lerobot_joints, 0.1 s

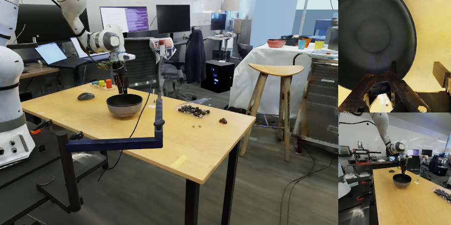R joints 3 20 -2 -121 -13 138 31, 563 -9 85, -5 -15 -99, 34 93 -16, 56. Camera -316 -940 501, 75 53 -39, 58 -81 0
{"j1.pos": 3.4, "j2.pos": 19.9, "j3.pos": -1.9, "j4.pos": -121.4, "j5.pos": -12.6, "j6.pos": 138.4, "j7.pos": 31.4, "grip.pos": 67}

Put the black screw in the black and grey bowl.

{"j1.pos": -0.4, "j2.pos": 21.3, "j3.pos": 0.4, "j4.pos": -112.0, "j5.pos": -9.0, "j6.pos": 129.6, "j7.pos": 18.2, "grip.pos": 59}
